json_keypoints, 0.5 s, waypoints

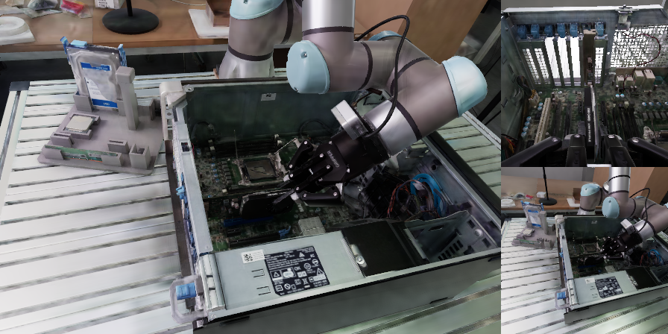R 451 -89 95, -1 -76 -65, -100 5 -4, 16. Camera 737 -292 512, -62 30 -72, 30 94 13
{"arm": {"points": [452.5, 2.5, 172.5, 468.5, -89.6, 95.2, 433.0, -87.8, 93.8]}}

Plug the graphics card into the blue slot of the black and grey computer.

{"arm": {"points": [453.0, 2.5, 168.3, 461.3, -89.3, 90.7, 441.2, -88.2, 90.0]}}
